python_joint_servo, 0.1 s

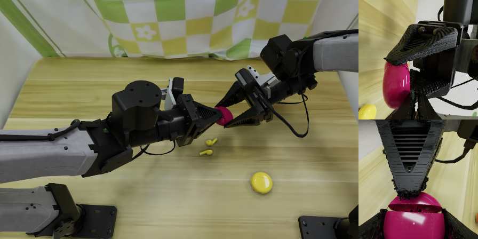R joints 24 107 66 -52 -72 -92, 225 -34 124, -39 87 -31, 91 41 -1, 49. L joints -50 75 25 34 14 -85, 211 -12 149, 40 -87 -28, 11 -26 96, 5. Camera -32 43 560, 49 5 -87, 5 -100 -3
right.servo_j([0.411, 1.862, 1.151, -0.902, -1.257, -1.609])
right.gripper.move(0.049)
left.servo_j([-0.877, 1.311, 0.433, 0.586, 0.246, -1.484])
left.gripper.move(0.005)

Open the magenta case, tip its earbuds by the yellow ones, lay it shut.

right.servo_j([0.410, 1.858, 1.155, -0.912, -1.267, -1.610])
right.gripper.move(0.007)
left.servo_j([-0.844, 1.303, 0.345, 0.599, 0.267, -1.471])
